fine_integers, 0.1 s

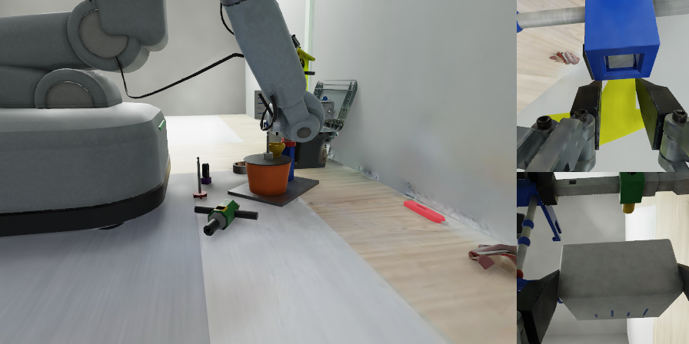R 355 -27 269, 11 99 0, 2 0 -100, 83. L 458 44 383, 45 -51 -73, 78 62 4, 25. Camera 107 -903 331, 21 94 -27, 98 -22 0
35541,-2693,26926,-15686,725,-988,8289,45832,4397,38255,10725,21790,-3674,2466

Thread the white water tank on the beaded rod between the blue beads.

36044,-2296,26803,-15718,734,-977,4236,45842,4400,38096,10726,21785,-3666,36
